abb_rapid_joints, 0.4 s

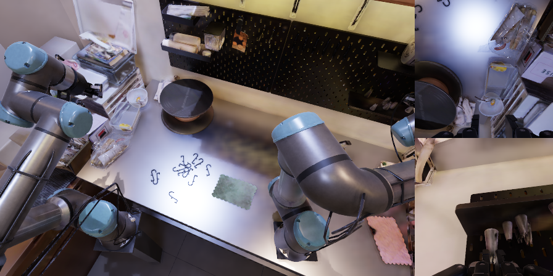R joints 20 -102 113 -140 -61 -30, 428 -763 405, 65 -35 -67, 48 88 1, 10. L joints 72 -125 111 -104 -82 -16, 381 419 437, 49 -2 -87, 0 100 -2, 33. Camera -192 -24 1038, 56 3 -83, 6 -100 0
T_ROB_R: MoveAbsJ [20.2,-102.2,112.8,-140.2,-60.9,-30.1], vmax, fine, tool0;
T_ROB_R: g_MoveTo 9.7;
T_ROB_L: MoveAbsJ [72.4,-125.5,111.3,-104.0,-82.5,-15.9], vmax, fine, tool0;
T_ROB_L: g_MoveTo 32.7;

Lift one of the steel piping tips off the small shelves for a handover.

T_ROB_R: MoveAbsJ [19.9,-102.7,112.6,-139.7,-60.7,-30.3], vmax, fine, tool0;
T_ROB_R: g_MoveTo 0.0;
T_ROB_L: g_MoveTo 32.4;
